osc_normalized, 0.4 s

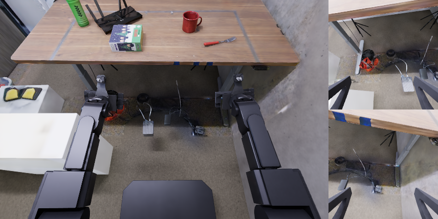R 602 -266 -6, 82 -8 -56, 1 -99 16, 99. L 599 266 -10, 82 7 -57, -2 -99 -15, 100. Base. Camera 219 24 516, 50 0 -87, -1 -100 0

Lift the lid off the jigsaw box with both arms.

[0.000, 0.000, 0.000, 0.000, 0.000, 0.000, -0.98, 0.000, 0.000, 0.000, 0.000, 0.000, 0.000, -0.99, 0.115, 0.034, 0.000]
